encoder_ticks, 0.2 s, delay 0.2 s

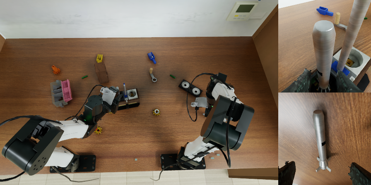R joints -27 98 55 -45 24 -94, 223 -436 52, -16 -39 -91, 92 -38 0, 66. L joints -31 87 17 47 3 2, 313 51 100, 76 -53 -38, -57 -82 0, 34. Camera -46 -36 878, 43 -2 -90, -2 -100 2
1742,3161,2672,1535,2324,975,66,1690,3034,2241,2587,2088,2067,34

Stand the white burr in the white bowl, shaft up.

1742,3161,2672,1535,2324,975,66,1691,3028,2241,2596,2089,2063,34
